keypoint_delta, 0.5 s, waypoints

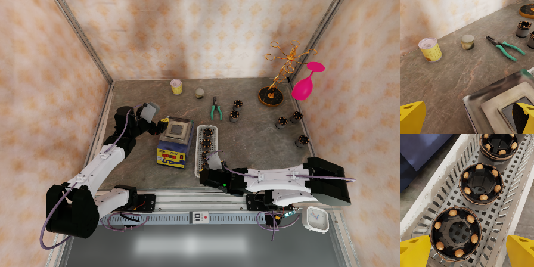R 49 784 255, -29 74 60, 91 1 42, 68. L -184 656 458, 51 39 77, 80 11 -59, 78. Camera 852, 0 87 49, 100 0 0

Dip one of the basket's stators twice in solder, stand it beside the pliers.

R475512507507508498519506494 L500499500496500503504500498
